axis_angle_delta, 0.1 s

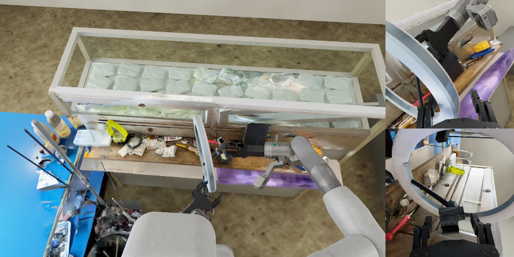R 447 -125 162, 12 94 -31, -3 31 95, 64. L 312 -85 118, 75 -66 -1, -63 -71 -33, 59. Camera 16 -32 1115, 47 3 -88, 6 -100 0

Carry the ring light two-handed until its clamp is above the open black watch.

right position: -0.5 -0.1 -0.8; rotation: -0.85 0.39 0.36 1.3; gripper: 6.5
left position: -0.2 0.1 -0.5; rotation: 0.66 0.75 0.10 0.9; gripper: 6.0
